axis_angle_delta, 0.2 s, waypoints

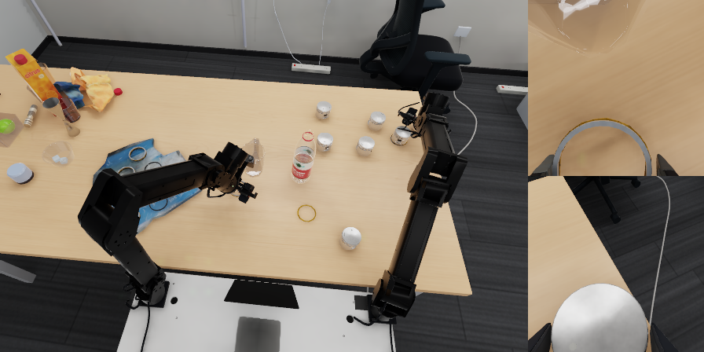R 638 -531 44, 67 -38 -63, -49 -87 1, 56. L 316 109 46, 38 -19 -91, -45 -89 0, 58. Camera -158 1 867, 54 3 -84, 6 -100 1

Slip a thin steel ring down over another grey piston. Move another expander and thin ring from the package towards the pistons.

right position: -0.1 0.0 -0.3; rotation: 0.41 0.91 0.01 2.0; gripper: 4.6
left position: 0.0 0.0 0.0; rotation: 0.17 0.40 -0.90 0.1; gripper: 4.5
